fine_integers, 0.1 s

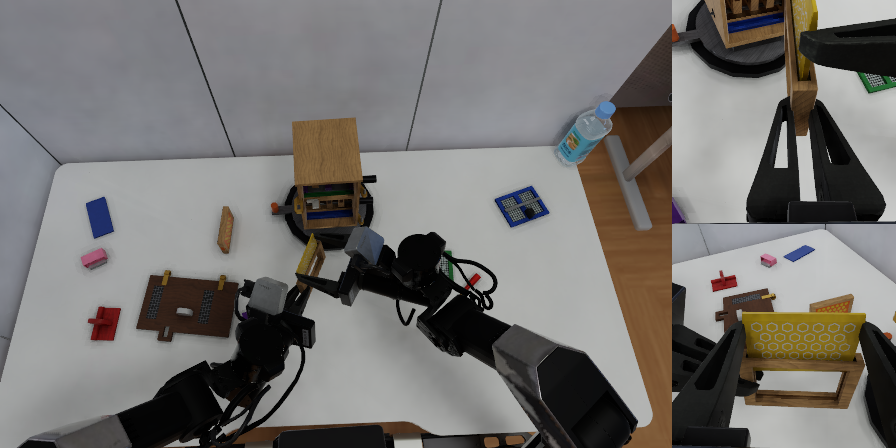R 328 17 213, 36 92 -14, 93 -37 -6, 70. L 286 38 168, 81 -42 -41, -39 -91 16, 12. Camera 72 -12 879, 42 -1 -91, -5 -100 -1
32769,1693,21328,-16228,-10320,-13460,6975,28607,3782,16774,23530,-3590,14467,1181

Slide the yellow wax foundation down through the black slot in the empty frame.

32761,1685,21307,-16211,-10322,-13462,2902,28551,3774,16609,23509,-3562,14492,0
